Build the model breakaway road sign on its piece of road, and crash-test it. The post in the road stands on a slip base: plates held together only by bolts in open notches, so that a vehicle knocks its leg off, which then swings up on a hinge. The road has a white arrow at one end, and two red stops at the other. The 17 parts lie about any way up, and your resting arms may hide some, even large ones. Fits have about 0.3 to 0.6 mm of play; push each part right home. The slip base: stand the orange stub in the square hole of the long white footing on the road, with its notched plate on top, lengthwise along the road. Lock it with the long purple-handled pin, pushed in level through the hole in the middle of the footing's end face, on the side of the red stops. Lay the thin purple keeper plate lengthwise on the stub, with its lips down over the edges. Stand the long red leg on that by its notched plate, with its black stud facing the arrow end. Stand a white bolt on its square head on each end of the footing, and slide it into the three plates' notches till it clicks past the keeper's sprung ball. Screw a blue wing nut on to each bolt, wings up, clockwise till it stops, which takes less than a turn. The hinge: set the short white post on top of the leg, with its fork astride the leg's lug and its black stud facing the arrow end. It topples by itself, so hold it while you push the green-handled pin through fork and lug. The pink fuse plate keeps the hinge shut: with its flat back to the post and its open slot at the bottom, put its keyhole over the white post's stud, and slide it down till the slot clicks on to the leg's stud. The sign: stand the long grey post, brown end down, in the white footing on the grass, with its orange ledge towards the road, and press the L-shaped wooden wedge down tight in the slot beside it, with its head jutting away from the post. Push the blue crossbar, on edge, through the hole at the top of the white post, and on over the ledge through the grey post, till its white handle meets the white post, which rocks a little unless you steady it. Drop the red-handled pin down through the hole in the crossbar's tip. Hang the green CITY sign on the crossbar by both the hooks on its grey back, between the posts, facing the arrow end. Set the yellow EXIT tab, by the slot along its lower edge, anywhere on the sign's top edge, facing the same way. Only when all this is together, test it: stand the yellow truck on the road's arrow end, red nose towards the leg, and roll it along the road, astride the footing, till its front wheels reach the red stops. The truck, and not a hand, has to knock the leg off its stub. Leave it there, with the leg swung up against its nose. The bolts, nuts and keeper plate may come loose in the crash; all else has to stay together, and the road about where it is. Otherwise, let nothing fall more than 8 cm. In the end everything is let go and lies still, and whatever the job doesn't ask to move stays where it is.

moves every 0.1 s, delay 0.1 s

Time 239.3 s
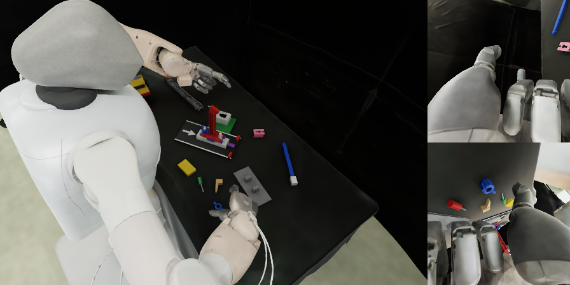C553 R508725353462587532434499425088e488632267 L510683456583511446520586548051e388633480

hold
hold
hold
hold
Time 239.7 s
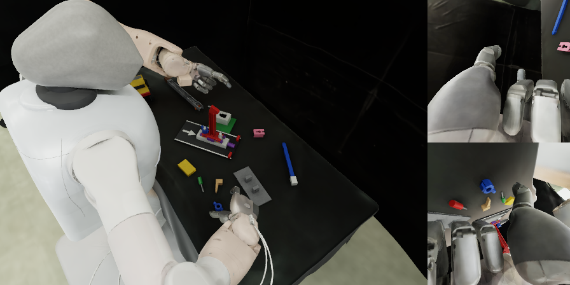C553 R508725352462586534433500426088e486632265 L510683456583511446520586548051e388633480

R500500500500500500460
R500500500500500500460
R500500500500500500475
R500500500500500500494
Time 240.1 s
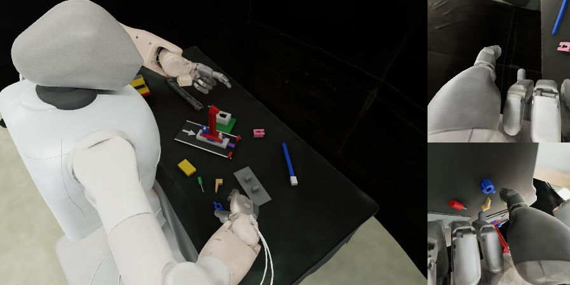C553 R508725352462586534433500426045e486632265 L510683456583511446520586548051e388633480

hold
hold
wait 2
R497505502
R495510504
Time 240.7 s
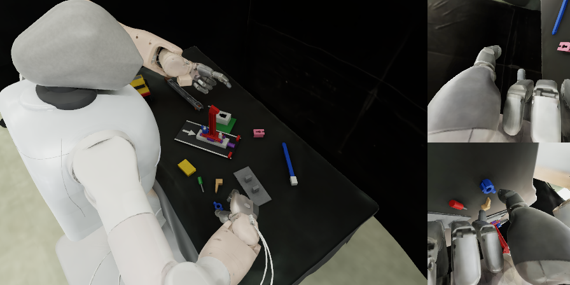C553 R508725352462586534433500425040e487632266 L510683456583511446520586548051e388633480

R495512504
R495512504
R495512505500501501500
R495511505
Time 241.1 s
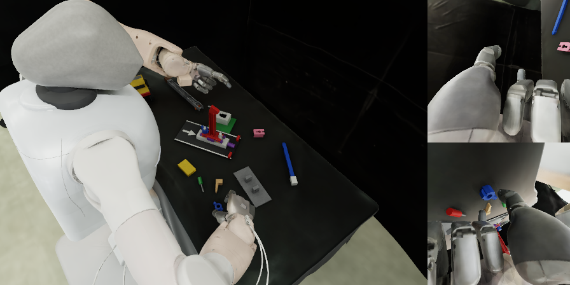C553 R505730354462586534433500425040e491633269 L510683456583511446520586548051e388633480

R496510504
R498506502
R498505502
R497507503
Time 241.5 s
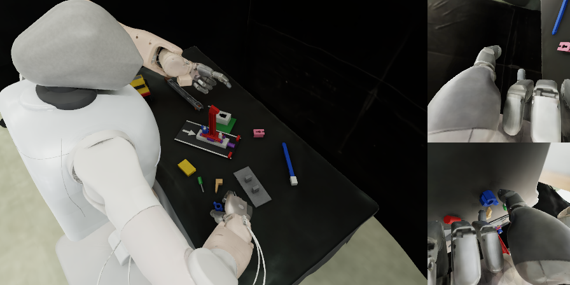C553 R504733355462586534433500426040e494634272 L510683456583511446520586548052e388633480

R497507503
R498506502
R498506502
R499504502
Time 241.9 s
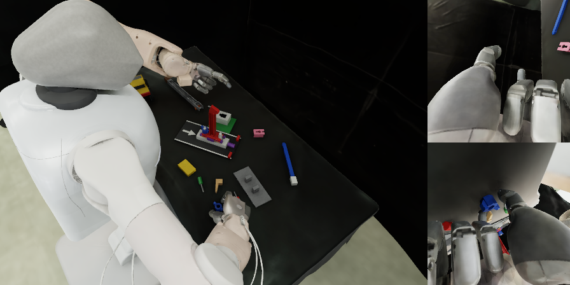C553 R503736356462586534433500426040e497635274 L510683456583511446520586548052e388633480

R500501501500500500480
R501500500500501500480
R500500500500501500493
hold
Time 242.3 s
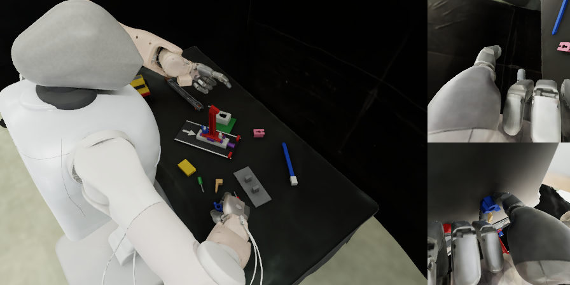C553 R503737357462586534433500426022e497635275 L510683456583511446520586548052e388633480

hold
hold
R500500500500500500489
R500500500500500500489
R500498500500500500490
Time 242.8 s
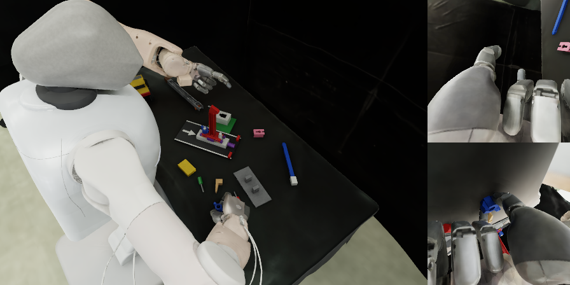C553 R503737357462586534433500426022e497635275 L510683456583511446520586548052e388633480

R500496500
R500491500
R500487500
R501487499
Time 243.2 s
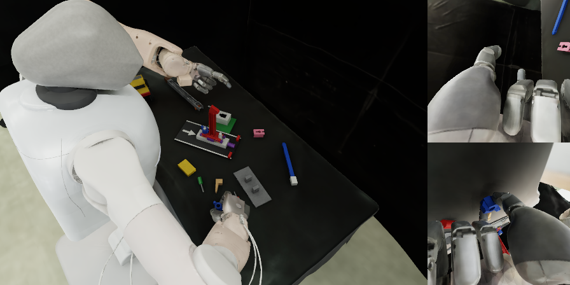C553 R502734357462586534433499426022e495634273 L510683456583511446520586548052e388633480

R500490499
R500496500
hold
hold
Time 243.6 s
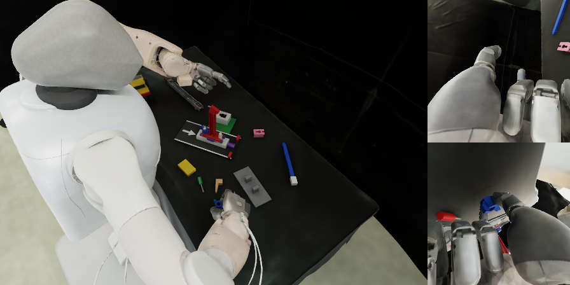C553 R503731357462586534432500426022e493634271 L510683456583511446520586548052e388633480

hold
R503499505e503500503
R512497518498499498490e511502510
R521493536497499497490e521504519
R524488554497499496490e527507528
R519483567498499496490e528511535
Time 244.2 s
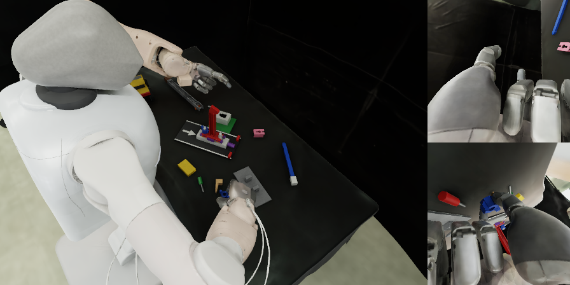C553 R509728368465588532433500426022e499635277 L510683456583511446520586548052e388633480

R510479574e527514538
R502476574e523515539
R494476565e517515536
R491479550501500501490e511512528
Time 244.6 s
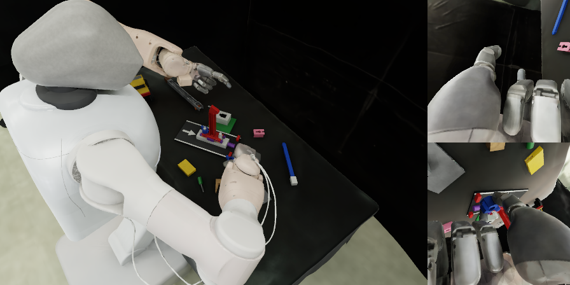C553 R513719399467589530433501425022e509640292 L510683456583511446520586548052e388633480

R493487530e506507517
R497495511e502503507
hold
hold
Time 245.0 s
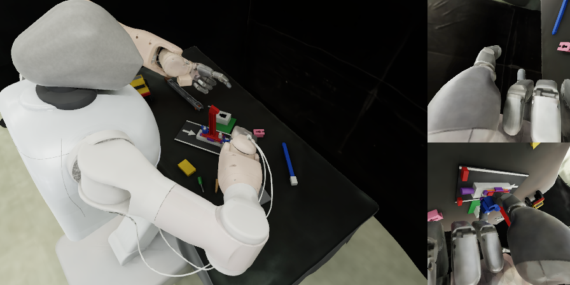C553 R511714410466589531433501425022e512644299 L510683456583511446520586548052e388633480

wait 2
R497503511501500501490e502506510
R489508538502500503490e506519531
R480511557502501505490e505529546
R478508547502501505490e501525538
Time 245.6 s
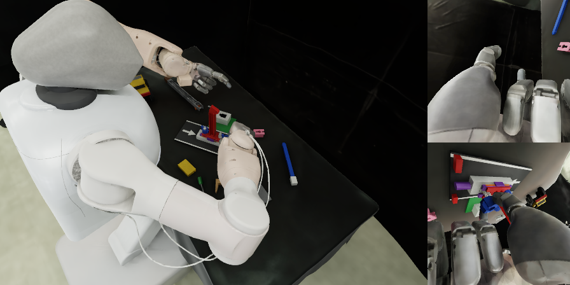C553 R509716420464587533433500426022e513648306 L510683456583511446520586548052e388633480

R488503520e500511517
R498501504
hold
hold
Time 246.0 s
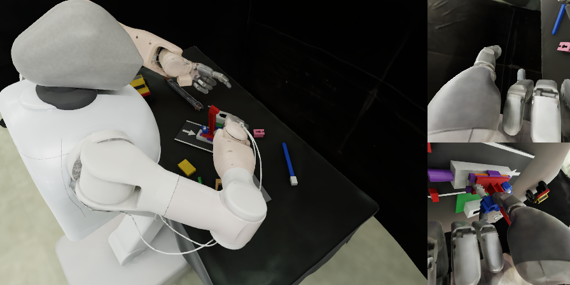C553 R504718428461586534432499426022e513653314 L510683456583511446520586548052e388633480

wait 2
R500501500
R500502500
R500503500
R500504499500501499490
R500502499
hold
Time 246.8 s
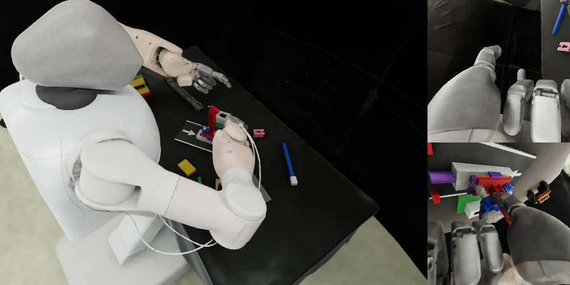C553 R504719428462586535432499427022e513653314 L510683456583511446520586548052e388633480

R500501500
R500502500
R501503500
R500503500
R499502500
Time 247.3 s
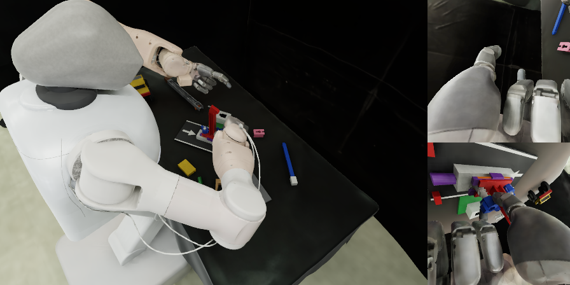C553 R505720428462586535431499427022e513654314 L510683456583511446520586548052e388633480

R499502500
R500503500
R500504500
R499504501
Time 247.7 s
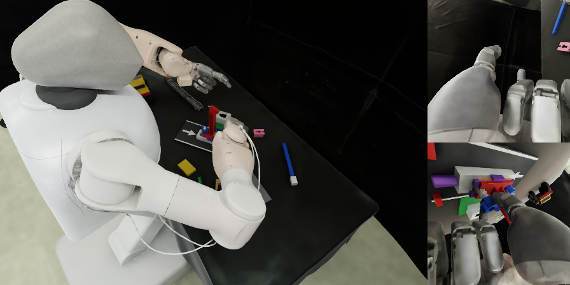C553 R505721428462586535431499427021e513654314 L510683456583511446520586548052e388633480

R499503501
R499503500
R500504500
R500502500
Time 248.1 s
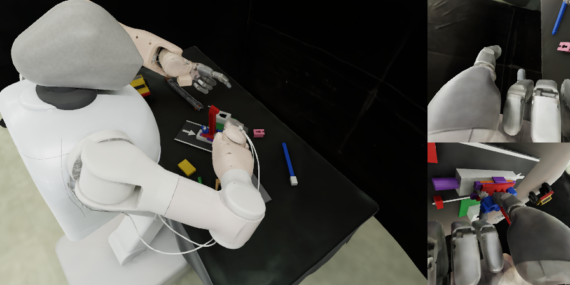C553 R505722428462586535431499427021e513655315 L510683456583511446520586548052e388633480

hold
hold
hold
R499500500500499500519
R499500500500499500519
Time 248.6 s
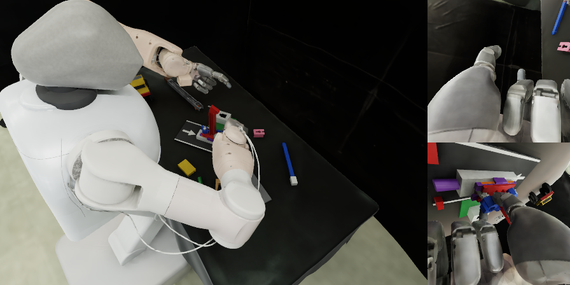C553 R505722428462586535431499427023e513655315 L510683456583511446520586548052e388633480

R500501500500500500511
hold
hold
hold
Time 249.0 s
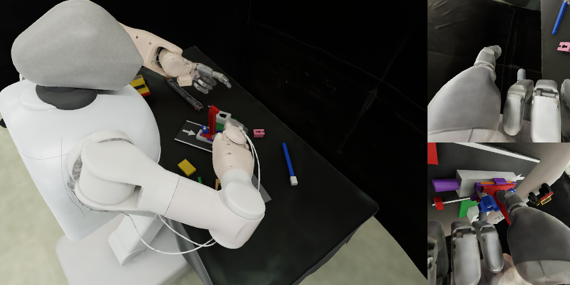C553 R505723428462586535432500427035e513655315 L510683456583511446520586548052e388633480

hold
R501498499
R501496499
R503493497
R504491496
R505489495
R505488495
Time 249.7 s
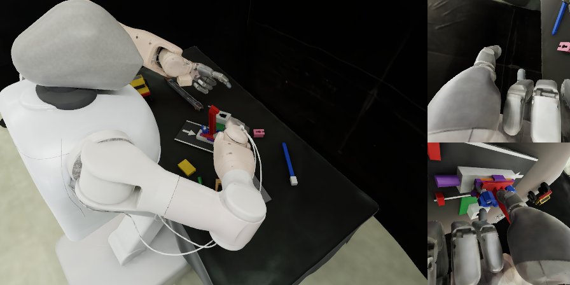C553 R506719427462586535432500427035e513653313 L510683456583511446520586548052e388633480

R504491496
R502497498
R500500500
hold
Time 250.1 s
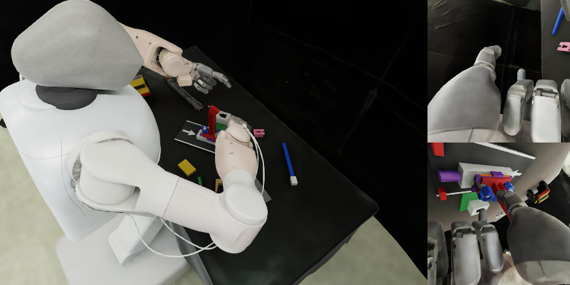C553 R507717426462586535432500427035e513652311 L510683456583511446520586548052e388633480

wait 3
R501501498500499497500e500498499
R503505493502498489500e501495495
R504506489504496481500e501491492
R502504487506493479500e501489491
R499501488506493482500e501490491
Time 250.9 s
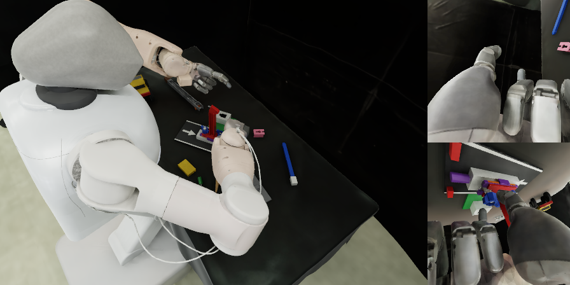C553 R508719423478590537438516424035e513649310 L510683456583511446520586548052e388633480

R498499491504496489500e500493493
R499499497502498496500e500497497
hold
hold
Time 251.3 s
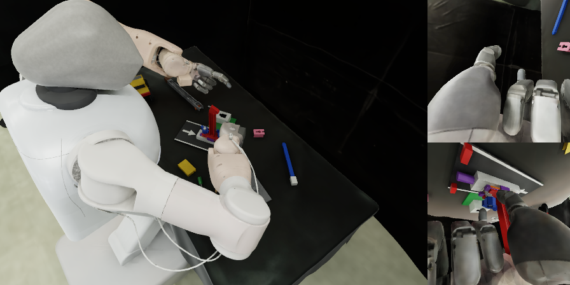C553 R507719420488591540445528421035e514647307 L510683456583511446520586548052e388633480

hold
hold
R499504500500500500524
R500508500500500500524
R500505500500500500511
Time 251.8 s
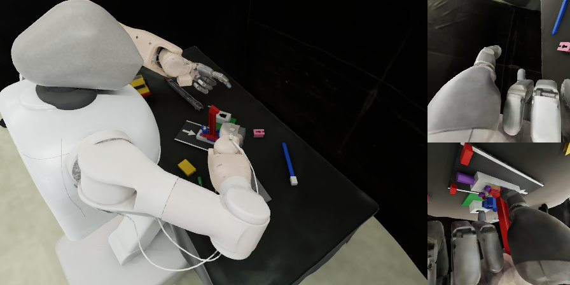C553 R507720420488591540445528421052e514647308 L510683456583511446520586548052e388633480

hold
hold
hold
R500505500
R500509500
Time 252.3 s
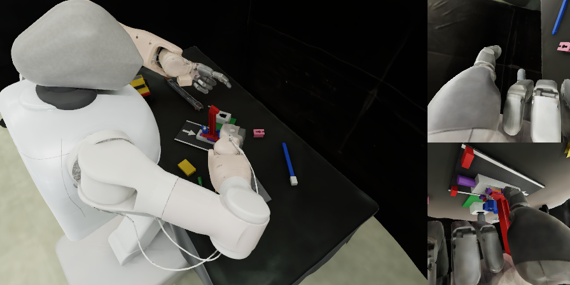C553 R507721420489591540445528421058e514648308 L510683456583511446520586548052e388633480

R499509499
R499507499
R500504498
R500501496
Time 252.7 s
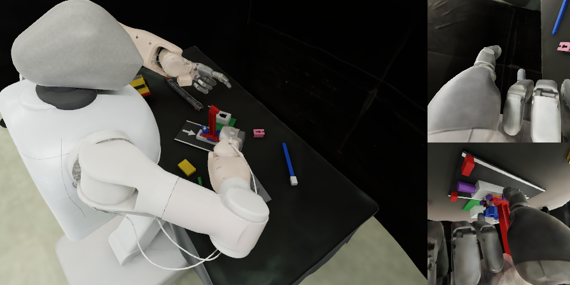C553 R507724419488591540445528421058e513649309 L510683456583511446520586548052e388633480

R499501494
R499501493
R498501494
R497500494
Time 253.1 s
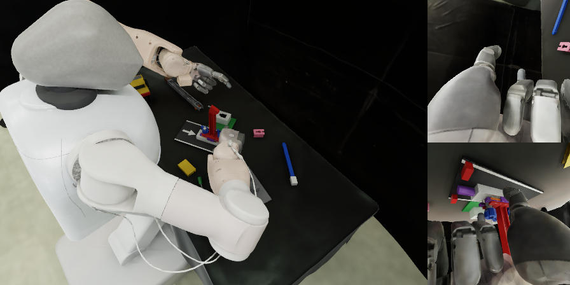C553 R506725417488591540445528421058e513649307 L510683456583511446520586548052e388633480

R497500494
R497501495
R496501496
R495501496
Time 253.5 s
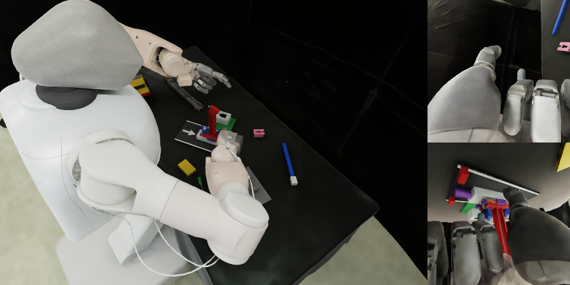C553 R505725415488591540445528421058e513649305 L510683456583511446520586548052e388633480

R494501497
R494501497
R496500498
hold
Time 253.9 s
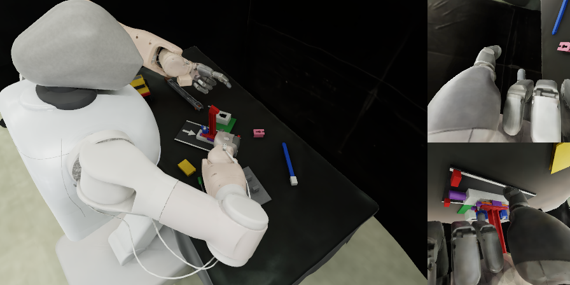C553 R502725414488591540445528421058e512649305 L510683456583511446520586548052e388633480

R499500500
R499501499
R499501499
R499500500
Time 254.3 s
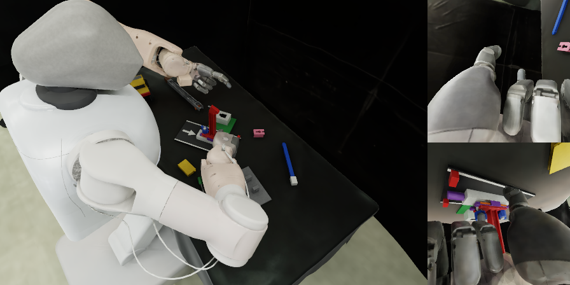C553 R501725414488591540445528421058e512649304 L510683456583511446520586548052e388633480

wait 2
R502500500
R504500500
R503497500
R502493500
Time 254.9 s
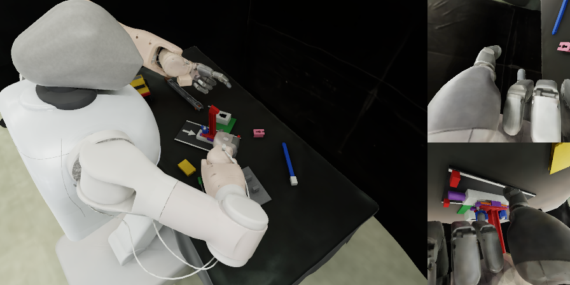C553 R502725414488591540445528421058e512648304 L510683456583511446520586548052e388633480

R501491500
R500491500
R504495500
R508498501
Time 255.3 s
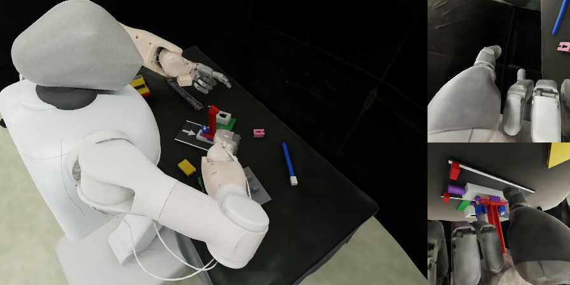C553 R502721414488591541445528421058e512647303 L510683456583511446520586548052e388633480

R509499505
R509499508
R505500505e499504502
R503500505e499505502
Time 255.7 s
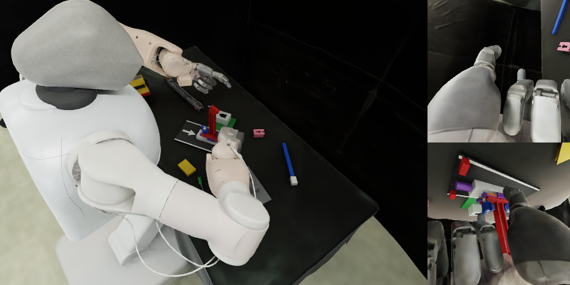C553 R506721416488591541445528421058e513647305 L510683456583511446520586548052e388633480

R503501507
R502499508
R500500507
R500500507
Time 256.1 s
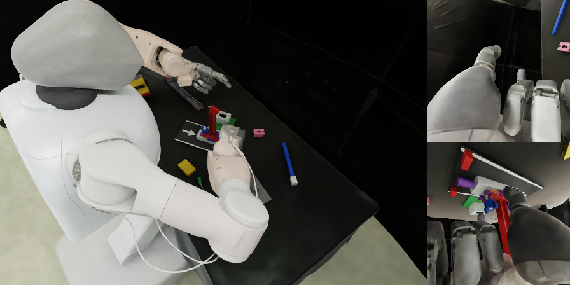C553 R507721419488591540445528421058e513649307 L510683456583511446520586548052e388633480

R499500507
R499500506
R499500505
R498500504
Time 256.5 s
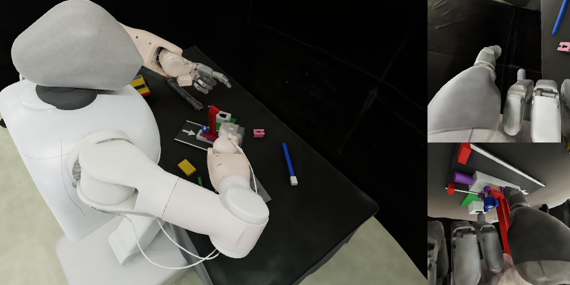C553 R506721422488591540445528421058e513649309 L510683456583511446520586548052e388633480

R498500503
R498501503
R498501503
R498500503
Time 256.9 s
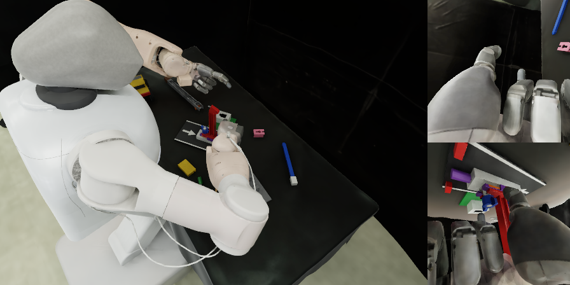C553 R505721423488591541445528421058e514650310 L510683456583511446520586548052e388633480

hold
R499500501
R498500501
R497500502
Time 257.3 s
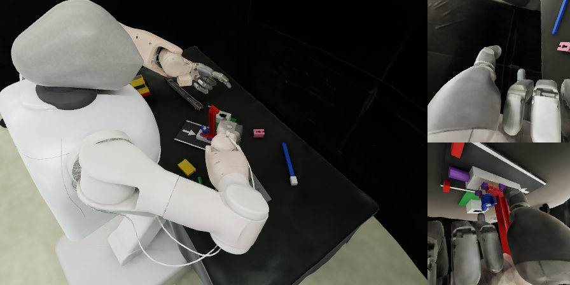C553 R505721424488591541445528421058e514650311 L510683456583511446520586548052e388633480

R496501502
R496501501
R497500501
R497500502
